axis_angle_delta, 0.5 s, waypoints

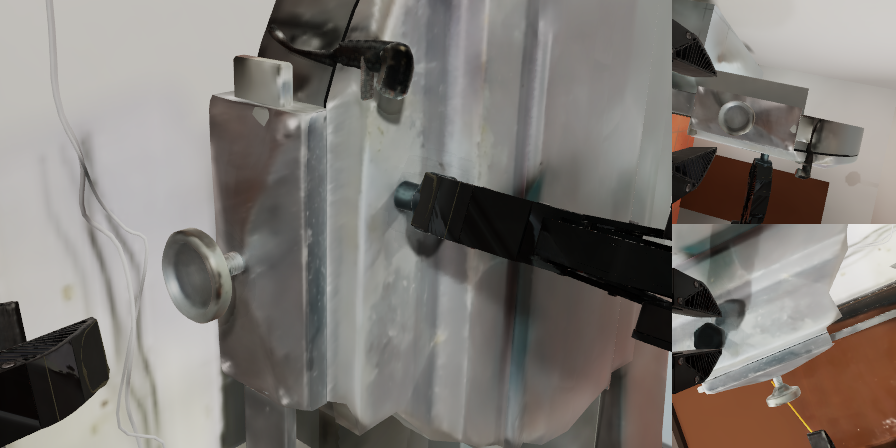R 423 -167 555, 100 -2 0, 1 93 37, 31. L 510 -2 517, 1 -100 0, -98 -1 21, 65. Camera 188 157 695, 65 -68 -35, -72 -69 0

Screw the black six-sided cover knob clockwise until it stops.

right position: -0.2 -0.1 0.0; rotation: 1.00 0.02 -0.01 4.9; gripper: 4.2
left position: -0.1 -0.7 0.0; gripper: 6.4
